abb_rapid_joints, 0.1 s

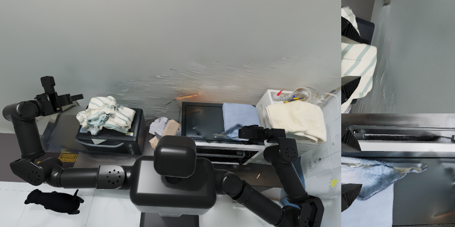R joints 64 -58 -87 -144 -10 21 84, 291 -393 466, 36 19 -91, 93 0 37, 51. L joints -106 93 -63 -81 120 85 20, 433 556 569, 70 -13 -70, 9 -96 27, 54. Camera -170 19 1421, 52 1 -85, 4 -100 2
T_ROB_R: MoveAbsJ [64.3,-57.8,-86.9,-144.2,-9.7,20.8,84.4], vmax, fine, tool0;
T_ROB_R: g_MoveTo 51.4;
T_ROB_L: MoveAbsJ [-105.5,93.1,-62.7,-81.0,119.6,85.2,20.3], vmax, fine, tool0;
T_ROB_L: g_MoveTo 53.6;

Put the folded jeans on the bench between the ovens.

T_ROB_R: MoveAbsJ [64.2,-56.6,-87.6,-140.1,-9.7,15.7,85.5], vmax, fine, tool0;
T_ROB_R: g_MoveTo 50.7;
T_ROB_L: g_MoveTo 54.6;
